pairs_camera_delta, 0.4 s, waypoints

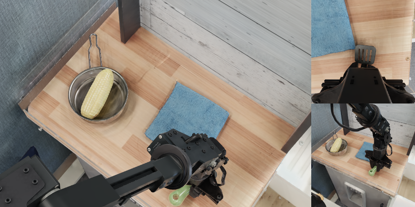R 54 123 746, -1 40 91, 72 63 -27, 17. Camera 766, 0 -39 -92

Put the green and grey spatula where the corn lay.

position x=+5 y=+17 z=+2 rotation rx=+0.1 ry=+0.1 rz=+1.6 grip=-17
